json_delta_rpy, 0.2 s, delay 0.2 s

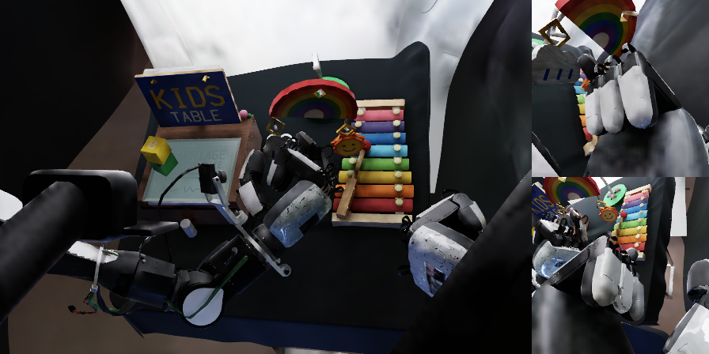R 325 -265 131, 79 -21 -57, -26 -97 0, 65, tips 10 112 77, 10 22 83, 17 73 10, 36 72 1, 51 71 -11. L 441 -13 125, 88 21 -42, 32 -93 21, 49, tips 38 -108 75, 36 -33 78, 22 -73 14, 35 -72 0, 48 -70 -14. Camera -5 -194 724, 53 26 -80, 14 -97 -22

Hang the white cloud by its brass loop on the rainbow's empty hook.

{"right": {"grip": 0.71}, "left": {"position": {"x": 0.0, "y": 0.9, "z": -1.1}, "rotation": {"roll": 0.1, "pitch": -0.1, "yaw": -0.3}, "grip": 0.81}}
